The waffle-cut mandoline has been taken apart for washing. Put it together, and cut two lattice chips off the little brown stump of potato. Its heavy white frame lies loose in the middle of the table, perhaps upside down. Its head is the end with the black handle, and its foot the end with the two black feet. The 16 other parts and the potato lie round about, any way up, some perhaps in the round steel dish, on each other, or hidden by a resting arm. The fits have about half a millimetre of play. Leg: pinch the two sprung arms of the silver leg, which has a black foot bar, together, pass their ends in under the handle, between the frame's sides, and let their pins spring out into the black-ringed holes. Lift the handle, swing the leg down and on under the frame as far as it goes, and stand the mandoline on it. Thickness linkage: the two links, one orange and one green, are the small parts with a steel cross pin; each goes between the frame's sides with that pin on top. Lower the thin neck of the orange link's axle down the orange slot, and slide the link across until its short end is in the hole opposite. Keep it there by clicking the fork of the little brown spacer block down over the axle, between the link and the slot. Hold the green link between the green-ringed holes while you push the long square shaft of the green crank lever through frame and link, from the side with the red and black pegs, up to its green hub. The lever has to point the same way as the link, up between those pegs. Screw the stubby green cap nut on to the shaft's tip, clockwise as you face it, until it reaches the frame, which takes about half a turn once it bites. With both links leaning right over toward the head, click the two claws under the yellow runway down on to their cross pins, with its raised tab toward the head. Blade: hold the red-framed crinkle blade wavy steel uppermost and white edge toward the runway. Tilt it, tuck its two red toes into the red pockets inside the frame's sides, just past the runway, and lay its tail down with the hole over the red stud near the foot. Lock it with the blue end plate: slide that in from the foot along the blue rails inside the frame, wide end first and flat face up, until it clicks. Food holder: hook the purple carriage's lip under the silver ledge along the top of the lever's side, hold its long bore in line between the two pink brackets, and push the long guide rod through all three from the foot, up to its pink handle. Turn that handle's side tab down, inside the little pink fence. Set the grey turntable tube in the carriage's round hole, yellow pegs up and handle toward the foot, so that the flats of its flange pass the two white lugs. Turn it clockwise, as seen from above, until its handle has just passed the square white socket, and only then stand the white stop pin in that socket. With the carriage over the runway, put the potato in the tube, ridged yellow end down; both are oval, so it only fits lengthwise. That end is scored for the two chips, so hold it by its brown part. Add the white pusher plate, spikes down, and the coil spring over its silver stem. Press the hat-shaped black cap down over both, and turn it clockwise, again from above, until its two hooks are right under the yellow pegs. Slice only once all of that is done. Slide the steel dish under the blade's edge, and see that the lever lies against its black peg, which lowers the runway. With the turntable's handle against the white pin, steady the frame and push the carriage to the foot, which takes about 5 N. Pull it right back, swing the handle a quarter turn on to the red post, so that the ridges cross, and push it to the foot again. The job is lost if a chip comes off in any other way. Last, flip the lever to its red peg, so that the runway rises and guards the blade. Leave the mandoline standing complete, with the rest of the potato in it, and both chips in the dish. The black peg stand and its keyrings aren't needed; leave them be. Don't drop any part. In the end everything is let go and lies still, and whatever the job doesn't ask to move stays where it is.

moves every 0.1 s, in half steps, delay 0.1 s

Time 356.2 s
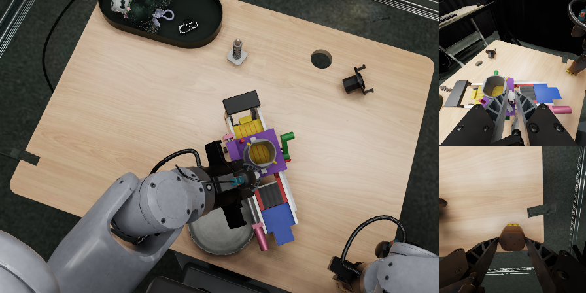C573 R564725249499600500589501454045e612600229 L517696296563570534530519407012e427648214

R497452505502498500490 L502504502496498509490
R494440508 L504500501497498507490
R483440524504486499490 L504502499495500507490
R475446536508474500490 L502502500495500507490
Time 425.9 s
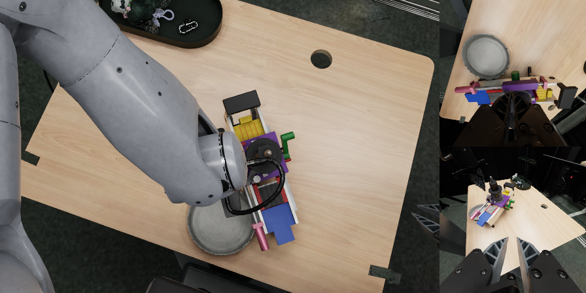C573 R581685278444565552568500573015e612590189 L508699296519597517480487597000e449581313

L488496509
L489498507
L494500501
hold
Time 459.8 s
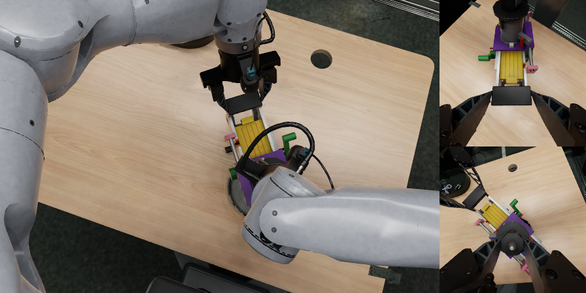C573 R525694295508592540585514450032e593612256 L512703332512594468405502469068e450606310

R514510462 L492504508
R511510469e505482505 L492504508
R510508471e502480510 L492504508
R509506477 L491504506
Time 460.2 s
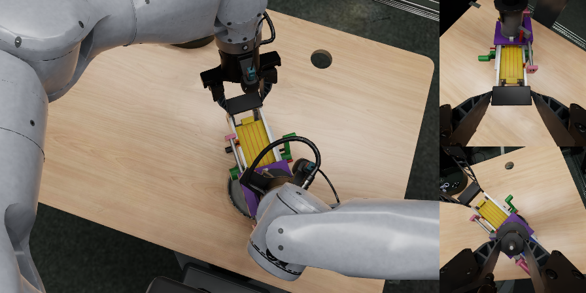C573 R526695290508591540585514450032e595610255 L512703332513594468405502469068e450606310

R509508475 L492504508
R508508480 L492504508
R506506482 L492504508
R506506482e498484509 L491504506
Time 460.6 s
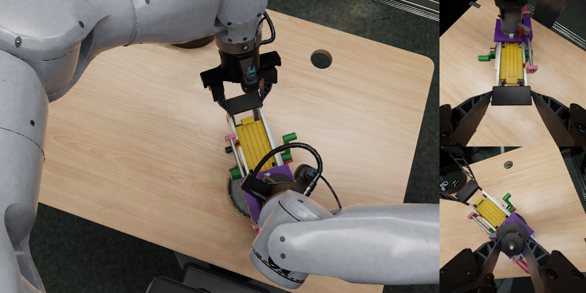C573 R527695288508592539585514450032e595609255 L512703332512594467405502469068e450606310

R508508480e498482511 L491504506
R508506480495498497490 L492504508
R506506482 L492504508
R504504489 L492504508
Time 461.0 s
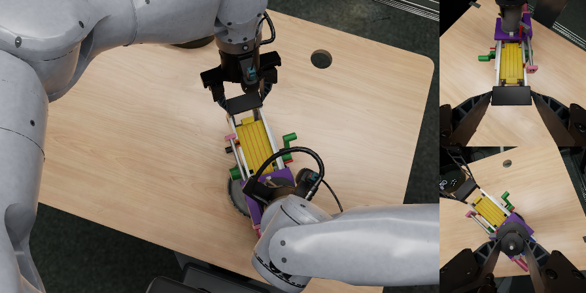C573 R528696287508592539585514450032e595607256 L512703332512594468405502469068e450606310

R504506489 L492504508
R504506489 L492504508
R504506489 L492504508
R504506489 L492504508
R504506489 L492504508
R504504491 L491504506
R504504491 L492504508
R502504491 L492504508
R502504491 L492504508
R502504491 L492504508
R502504491 L492504508
R503504493 L492504508
R505504493 L492504508
R503504493 L492504508
R503504493 L492504508
R505504493 L492504508
R503504493 L492504508
R503502495 L495502505
R502500498500500500490 L498502502500500500490
R500500500 L500500500
R500500500500500500514 L500500500500500500514
R500500500500500500511 L498500502500500500511
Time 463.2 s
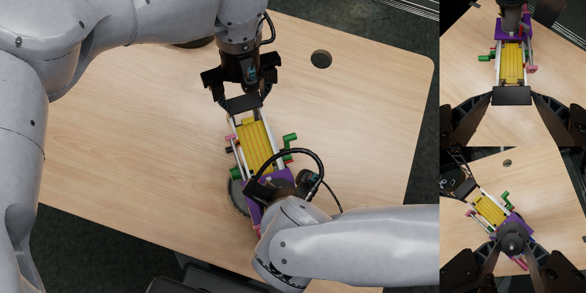C573 R528696286508592539586513450033e595607256 L512703332512594467405502469068e450606310

R500500500500500500508 L498500502500500500509
R497498507
R497498507 L501498504
R497498505 L501498504
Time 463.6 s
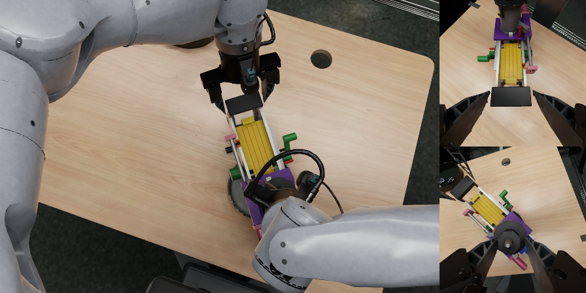C573 R528696286509592538586513450042e595607256 L512703332512594467405502469078e450606310

R495498505
R495498505
R497496505
R497496503
R495498503
R495498505
R495498505
R497498505
R497496503
R495496503
R495498505
R497498505
R497498505
R495496505
R493480497 L499490504
R493464489 L496478509
R492456490 L496470511
R493456489 L496470511
R493454489 L490462502499494496500
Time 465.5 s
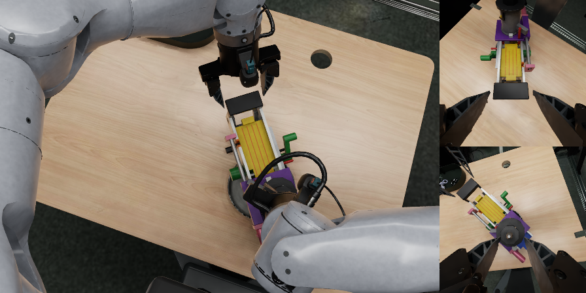C573 R528690283509592538586512450042e595604256 L511699333512594467405501469078e448604311

R493454489e497460515 L482452494500490492500
R491446506503504503482e496454517 L471468482500482484500
R490436521503506503482 L471490470499476478500
R493460551500516508491 L465508463497476478500
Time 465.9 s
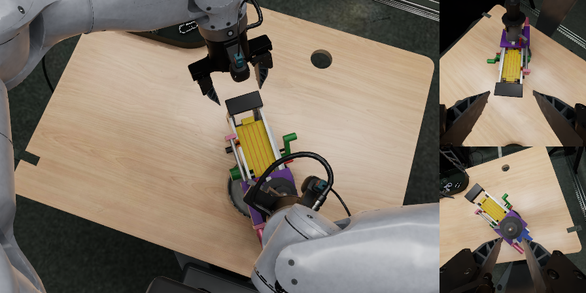C573 R527681281509593537584513447030e596598258 L508692331523592470409510460078e436600310

R498490572498526511500 L468514460498476480500
R505502558500522508500e495496505 L477512470497484488500
R505512550498520509500e497500503 L477514470497484486500
R510520563496526511500 L478518466500478480500
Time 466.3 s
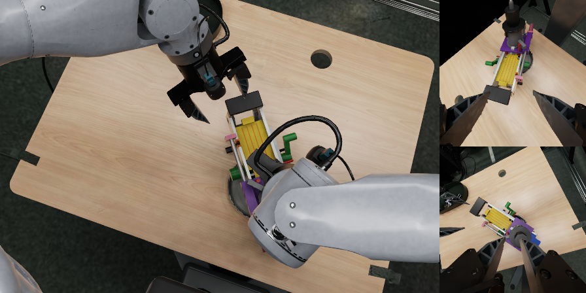C573 R527679291509594533574516435025e596597258 L503694325539588474418521447078e420601304

R507514550498520509500 L473518471497484488500
R510520545494520510500 L474520467495484487500
R512528555491528516500 L477522462498476480500
R512520543496520511500 L474522467497484488500
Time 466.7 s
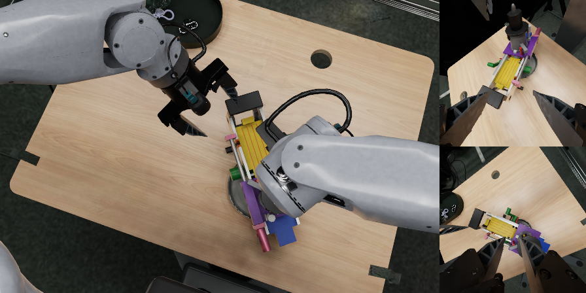C573 R529683301507596527561517423025e596600257 L500696321554582480430531436078e410602298

R512524534496518509500 L476522464497484488500
R512532544493526516500 L477522462498478480500
R520544553492530518500 L462534447494474481500
R523552548490530519500 L463534447496474480500
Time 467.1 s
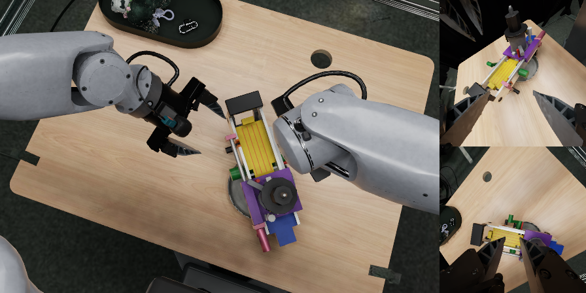C573 R532690309502598521546518413025e595606255 L496700315566574489444539426078e402603290

R515534529494520512500e492552481 L475522461495484489500
R507540521497510505500e486558483 L476522464496486491500
R499560515495508507500 L481518469498482484500
R503562514495510507500 L472526459495484487500
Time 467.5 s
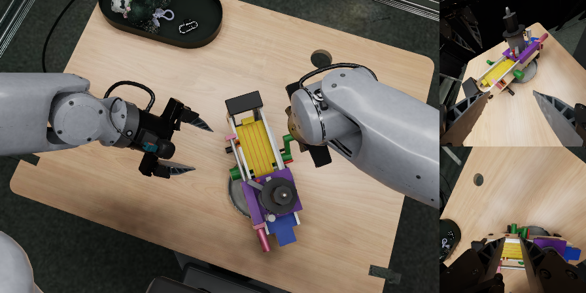C573 R536701316497599517532517407025e593616253 L491705308576565499462544419078e396604283

R500530508499506504500 L470528456497480484500
R497506505e494520491 L465532453498476480500
R495498505e496520491 L455540438494474481500
R492500502 L455540438494474481500
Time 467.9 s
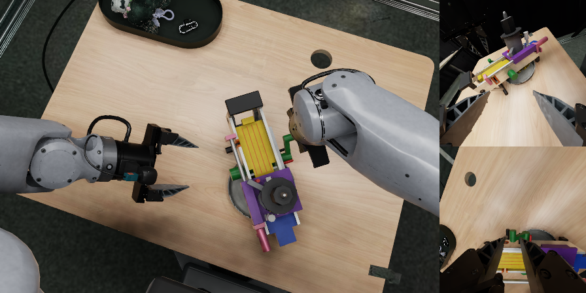C573 R537705317496599516529517406025e592620252 L486709301584554511480548415078e394606279

R495500503 L459538435494476481500e498536472
R497498505 L460534439495480485500e498538472
R499498504 L466526450495484489500
R499498504 L473520461496490493500
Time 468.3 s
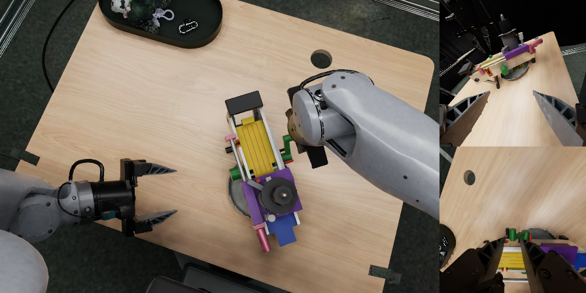C573 R536705316496599516529516406025e591621251 L479714291587543524501548412078e394613275

R497498505 L478516466497496497500
R499498504e496512493 L481514469498498498500
R498496502e496512493 L485510477
R494498501 L487508480498498498500
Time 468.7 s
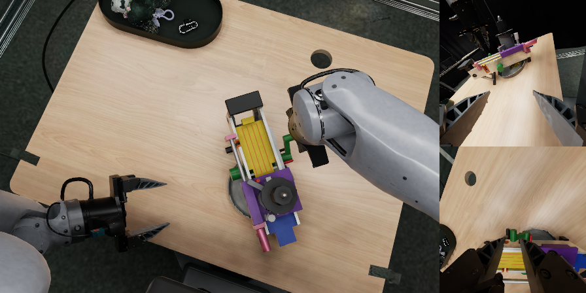C573 R537705317496599516530517406025e591622251 L475717286588540527505547412078e394616273

R497498503 L488506484
R499498504 L490504484
R499498504 L491504488500498500500
R499498504 L491504488
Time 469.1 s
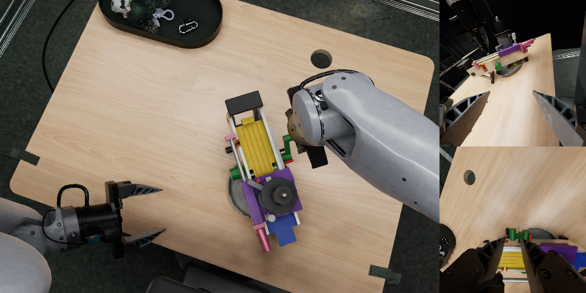C573 R536705316496599516529516406025e591623250 L473718284588539528507547412078e395616272

R499498504 L491506486498498498500
R499498504 L493504487
L496504491
L497502495
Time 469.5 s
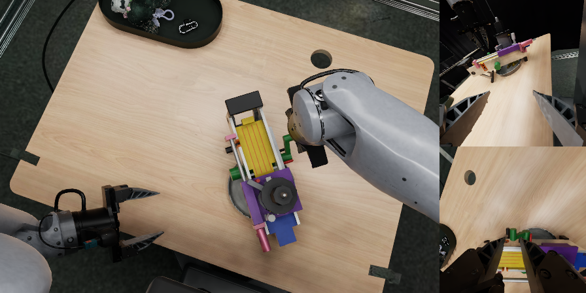C573 R536705317496599516529517406025e591623250 L472719282588539528508547412078e395617272

L497500497
L497500495
L497500495
L497500495
L499500496
L497500497
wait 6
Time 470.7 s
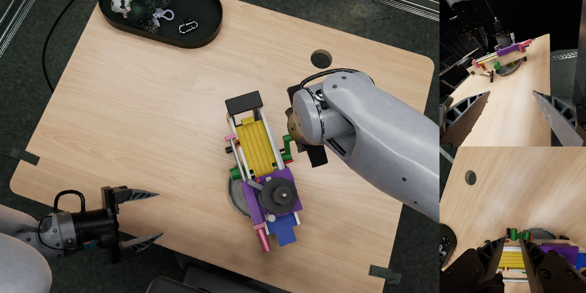C573 R536704317496599516529517406025e591623250 L472719282588539528508546412078e395617272

hold
R498510502
R499522504
R498528502
R498528498
R498528498
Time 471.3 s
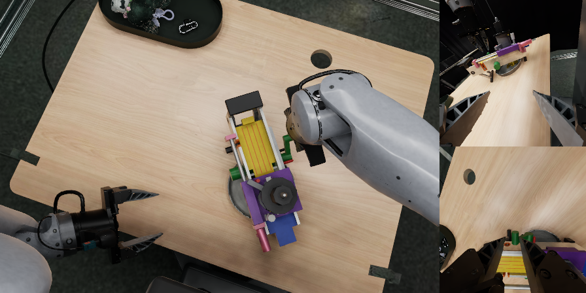C573 R536708318495598517529518406025e589624250 L471719282588539528508546412078e395617272

R498530500
R501516496
R502502489
R503494487
